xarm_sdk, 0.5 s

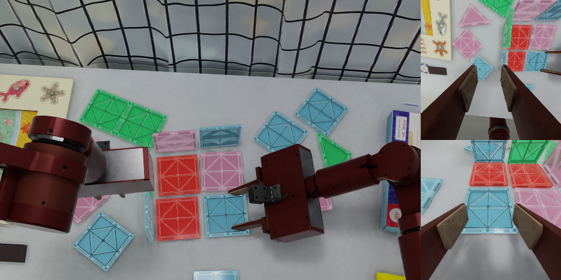R 423 -69 22, -10 77 -64, 99 13 0, 55. L 398 128 166, 14 2 -99, 15 -99 0, 27. Camera 149 -34 917, 41 2 -91, 6 -100 0
right.set_servo_cartesian([423.2, -68.5, 22.5, 179.7, -50.5, 97.8])
right.set_gripper_position(635)
left.set_servo_cartesian([397.7, 128.4, 166.1, 179.8, -8.1, 8.6])
left.set_gripper_position(314)

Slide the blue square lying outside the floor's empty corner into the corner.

right.set_servo_cartesian([422.1, -68.9, 33.7, 179.8, -50.3, 97.9])
left.set_servo_cartesian([397.6, 128.2, 165.9, 179.8, -8.1, 8.6])
left.set_gripper_position(306)
